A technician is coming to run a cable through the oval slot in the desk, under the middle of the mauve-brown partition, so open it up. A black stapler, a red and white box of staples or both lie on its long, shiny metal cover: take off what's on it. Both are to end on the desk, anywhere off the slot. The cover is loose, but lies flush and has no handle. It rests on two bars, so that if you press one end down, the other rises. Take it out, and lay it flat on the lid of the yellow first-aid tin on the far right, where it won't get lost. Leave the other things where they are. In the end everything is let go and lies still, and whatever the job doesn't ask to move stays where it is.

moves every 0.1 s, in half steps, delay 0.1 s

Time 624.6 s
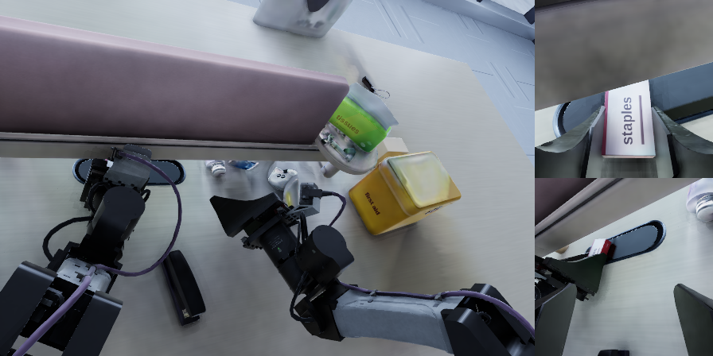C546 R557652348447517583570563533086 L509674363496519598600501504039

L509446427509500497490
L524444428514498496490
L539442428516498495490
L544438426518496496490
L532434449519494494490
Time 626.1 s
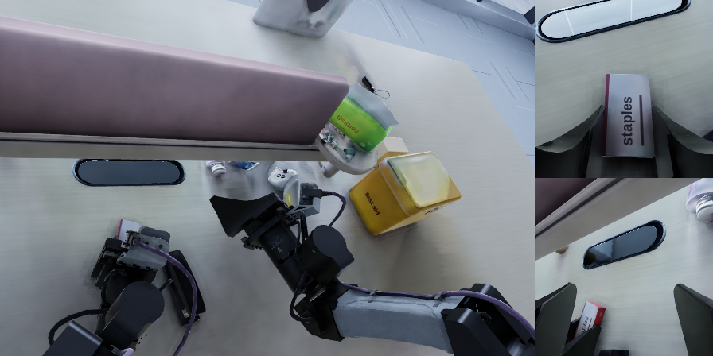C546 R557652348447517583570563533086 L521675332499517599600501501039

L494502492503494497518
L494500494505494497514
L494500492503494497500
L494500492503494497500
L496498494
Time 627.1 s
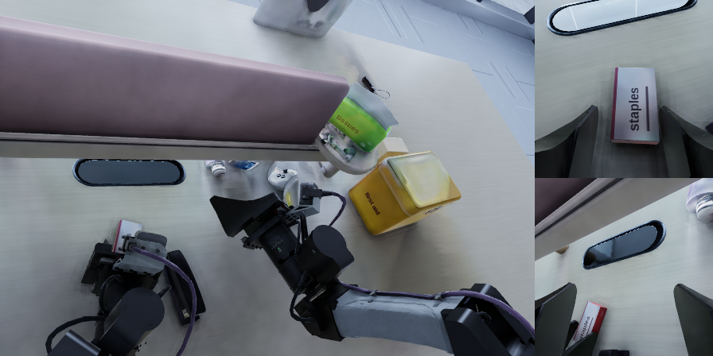C546 R557652348447517583570563533086 L520672329496518598600500504055

L465382528504484474500
L459408535501480465500
L456424542501474458500
L463440542501472454493
L468446540501472452493
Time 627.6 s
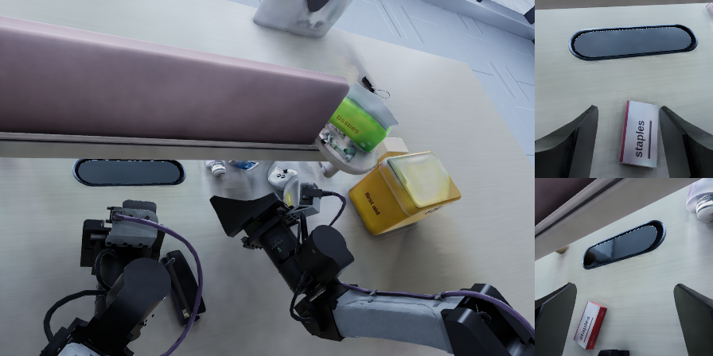C546 R557652348447517583570563533086 L515661332489521597598485515054

L470452539504470451491
L470454539506470449495
L470460541506468449492
L472470541504468449494
L472482541502468450491
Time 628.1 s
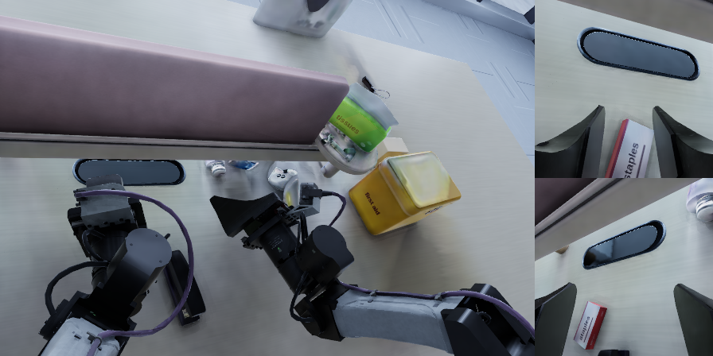C546 R557652348447517583570563533086 L510660337479528594586460531041

L471496537499468451494
L470508534497470453492
L470508532497470453495
R494502506492506512500 L472506535499468453492
R487504513484512524500 L473504535499468451494
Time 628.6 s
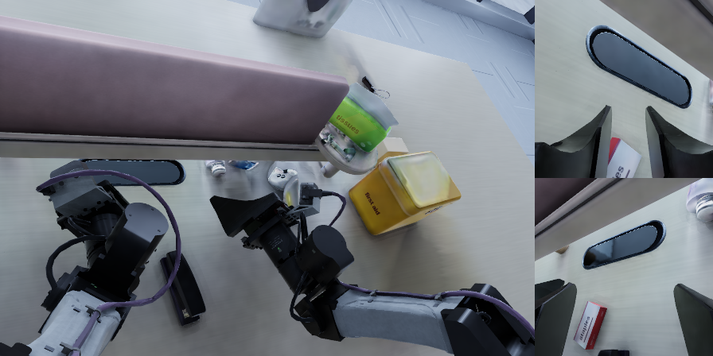C546 R557652348447517583570564532086 L507664343472537588565440546029

R482506517476518534500 L475504536499468453491
R480506516472522541500 L473506535499468453494
R477506518471524543500 L473506535499468453492
R472510516468524544500 L474508534499470451494
R465522516468524544500 L474508534497470451492
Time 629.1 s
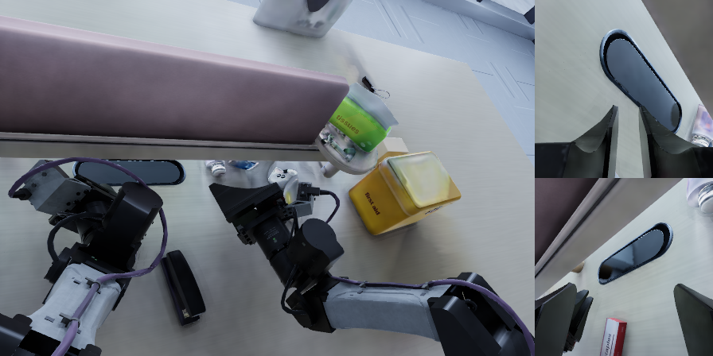C546 R554653352452518586558580516086 L503669348467547581537427558017

R463532517467526544500 L479508533497472451495
R455548521467524542473 L483508532497474451494
R453552520468524538473 L486508529497478453500
R461544516475520530484 L491504522496484461500
R466540512479516525476 L491498520498486468495
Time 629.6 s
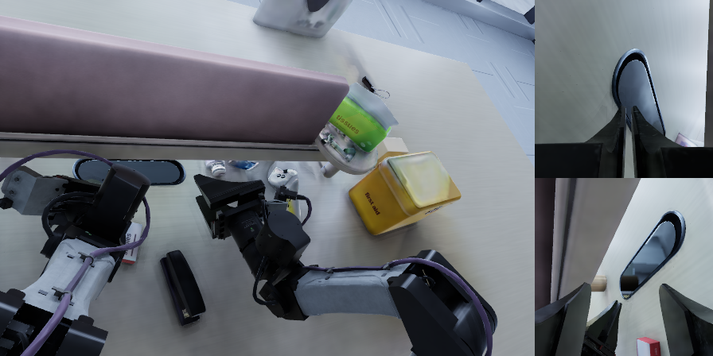C546 R546659357459522588537593494060 L499674352466557574506422563005

R472534510485514520477 L494492519499490472495
R474534508487512515486 L496490520499492477500
R478532503488510511500 L496488518501494479500
R481526500491508509500 L494488517499496483500
R485526499491506508500 L494486517501496485500
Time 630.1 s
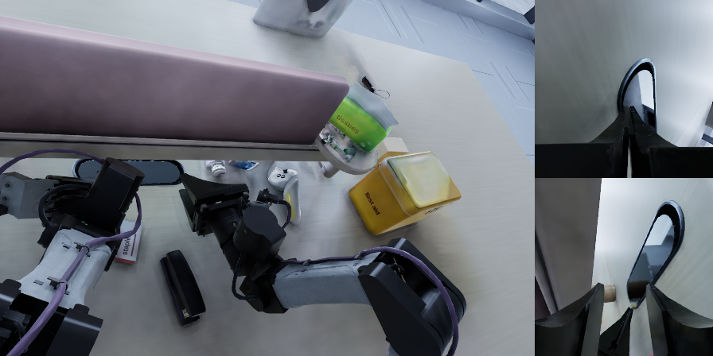C546 R540664360462524589525596485037 L499676354468563571492423564000

R486530497490506505500 L494484517501496485500
R486528497491506503500 L494482517501496485500
R484528497492506504500 L494484517500498487500
R487526496493504502500 L494482517501498490500
R492526493494502500500 L495482515501500492500
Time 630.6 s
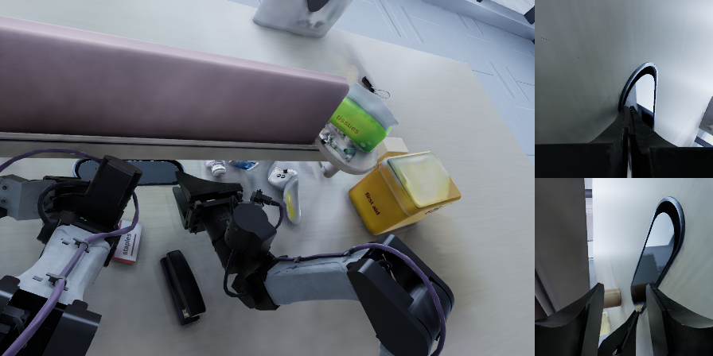C546 R538666361463525590520596482037 L499677354469564570486424564000

R496520492494502498500 L496482513501500492500
R494516492 L496480513503502492500
R496516492 L496480513502502494500
R496516492 L496482511
R496516492 L499484508
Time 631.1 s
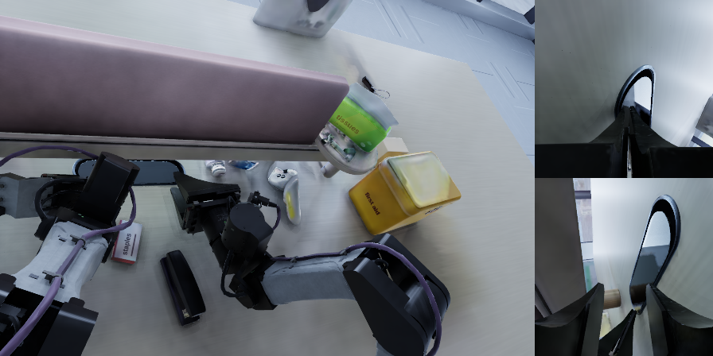C546 R537667361464525590519596481037 L498677355470565570484425564000

R497514495 L501492503
R499508497 L503496499
L500496500
L500496500
L499494502
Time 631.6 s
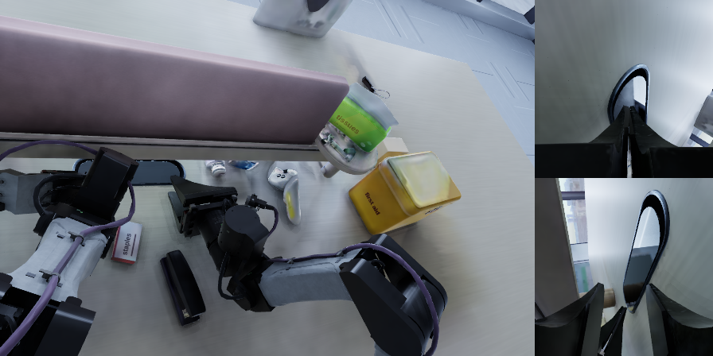C546 R537669360465527589521596479037 L498676356471565570484425564000

L499494502
L499496502
L499496502
L499494502
L499494502
L499496502
R500504500 L498500512504498495500
R500508500 L497504520504498493500
R500510500 L497506522505498491500
R500506500 L497522514502498494500
L500536506
R499492502 L503538503
R497492501 L504534506
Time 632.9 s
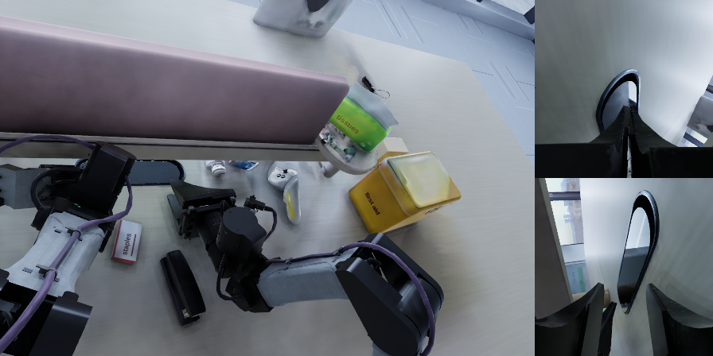C546 R537671360465529589522595478037 L497676358472565571481424563000

R499492502 L504528508
R499492502 L503528509
R499492502 L503524509
R499494502 L504524508
R499496502 L503524505
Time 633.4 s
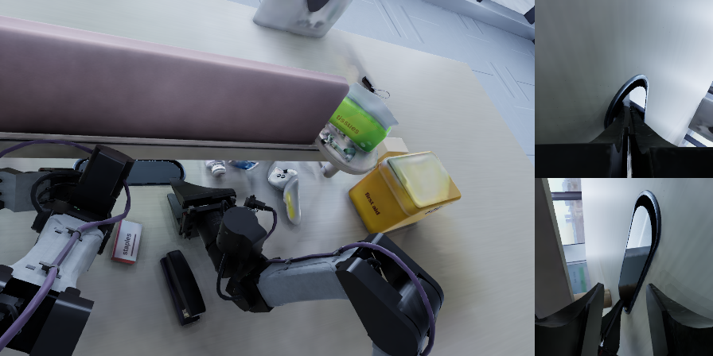C546 R537670360465528589521595478037 L497678359472565571481424562000

R500498500 L503524503
L503524503
L504524501
L502522501
L501518496
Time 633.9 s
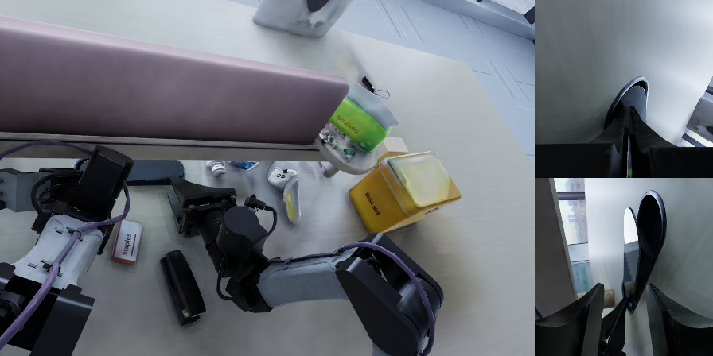C546 R537670360465527590520596479037 L497679360472564572480423561000

L501512496
L501508496
L499508496
L499508496
L499506496
L499506496
L499506496
L499506496
L499506496
L499506496
L499506496
R480502508 L499506496
R463502517 L499506496
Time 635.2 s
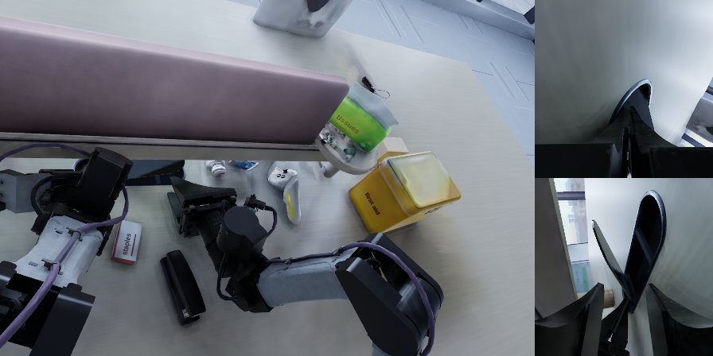C546 R537670360465527590520596479037 L497680360472564572480423561000

R460500518 L499506496
R466500520 L499506496
R478506522 L499506496
R483512526495502496500 L499506496
R490514518495502496500 L499506496
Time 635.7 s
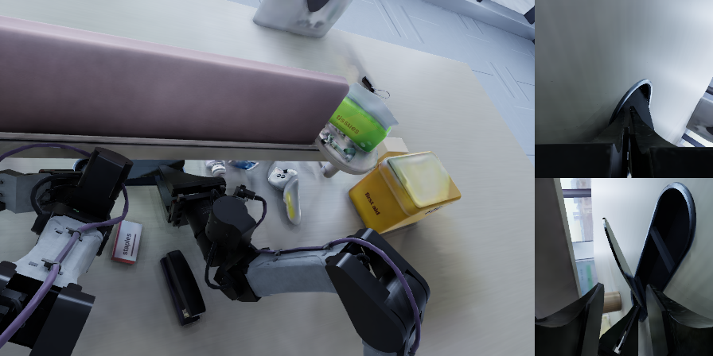C546 R530668364463524590519596481037 L497680360472564572480423561000

R493514515496502494500 L499506496
R495512515495502496500 L499506496
R494508519 L499506496
R495506522 L499506496
R497508522495502496500 L499506496
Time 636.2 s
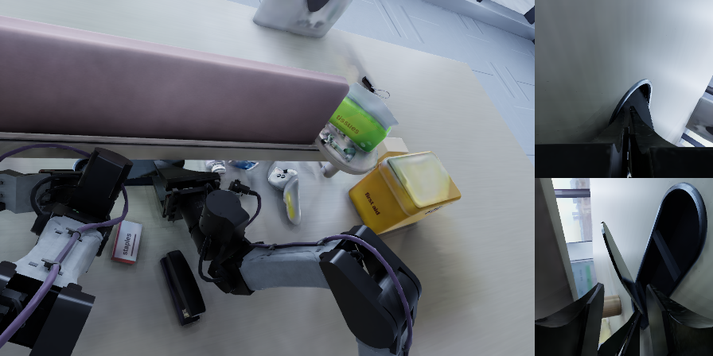C546 R528669367463525590519596481037 L497680360472564572480423561000

R499508521495502496500 L499506496
R503510516496502494500 L499506496
R504510512495502496500 L499506496
R505510510495502496500 L501506496
R505508510 L499506496
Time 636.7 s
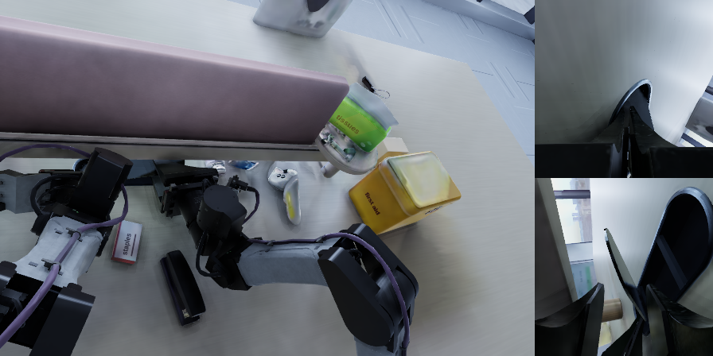C546 R527669368464525590519596481037 L497680360472564572480423560000

R505506510 L499504496
R506504508 L499504496
R503504503
hold
hold
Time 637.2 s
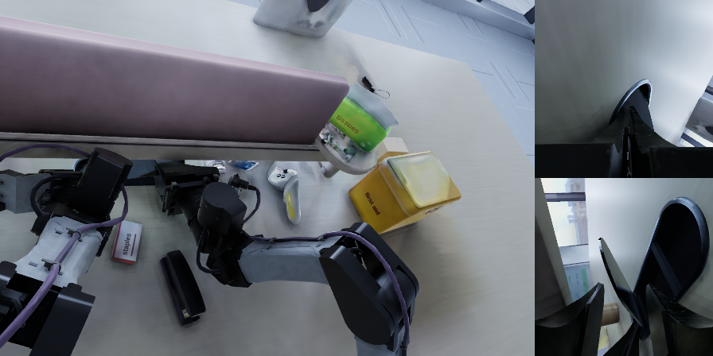C546 R528670370465527590520596479037 L497680360472564572480423560000

hold
hold
hold
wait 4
R500498500502498501463
R498498499502498501463
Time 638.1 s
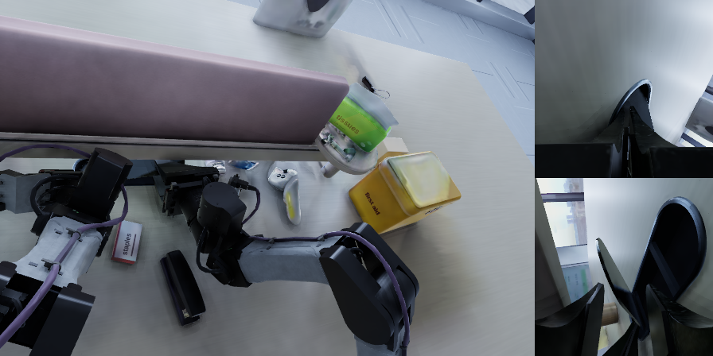C546 R528671370465528589521595478027 L497680360472564572480423560000

R500498500502500501482 L501476490
R497486501503500505500 L508464475494504500500
R500464500500502513500 L485444455491502501500
R504442499501504517500 L469424441494504500500
R533428496499508523500 L463416435496510507522
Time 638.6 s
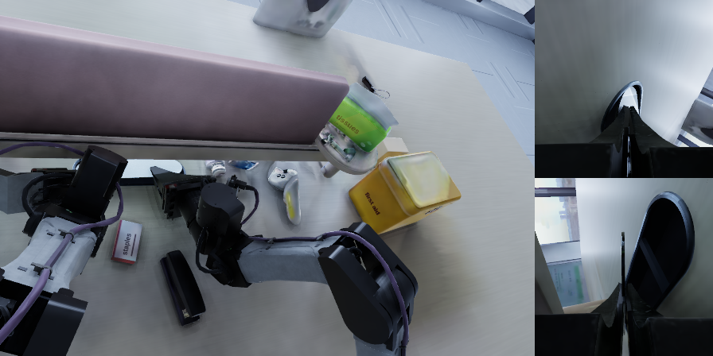C546 R528673369464531588523594477002 L494676356471564571479424561000

R558414492497510527499 L461410439498514512522
R562418491499508523499 L469390479513512511517
R569424489501506517499 L473390485516512514523
R570436479503504509499 L474382496523514514522
R575444470503502505499 L472378491523514514513
